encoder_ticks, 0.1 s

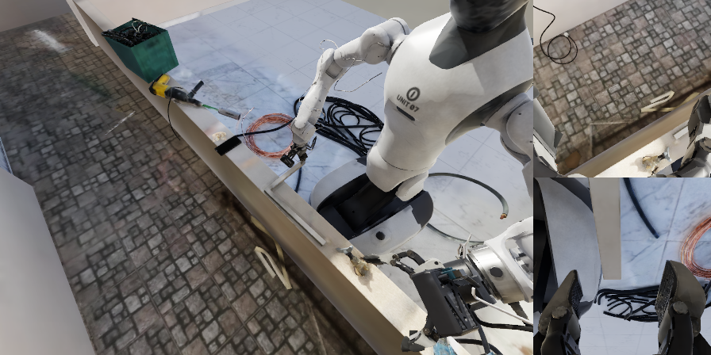R joints -87 -39 51 -94 -42 18 59, 216 -321 65, -1 0 -100, 23 -97 0, 71. L joints 33 -33 -73 -101 21 6 -74, 556 335 645, 77 -24 -59, -29 -96 1, 120. Camera 742 273 1092, -26 -47 -84, -87 49 0
1061,1606,2629,975,1568,2248,2723,71,2428,1672,1213,896,2282,2111,1208,120

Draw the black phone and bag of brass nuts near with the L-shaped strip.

1067,1581,2618,1018,1557,2235,2701,70,2428,1672,1213,896,2282,2111,1208,120
